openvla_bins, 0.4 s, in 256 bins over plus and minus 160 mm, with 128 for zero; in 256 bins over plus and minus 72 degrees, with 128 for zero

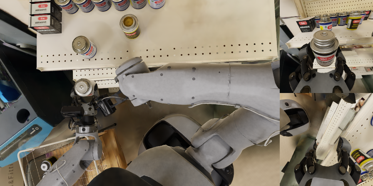R -46 -25 688, -17 2 98, -52 -85 -7, 68. L -207 -27 727, -3 -100 3, 100 -4 -4, 67. Camera 715, -13 -5 -99

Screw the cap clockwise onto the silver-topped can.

112 144 137 131 132 120 143 154 142 153 129 125 130 56
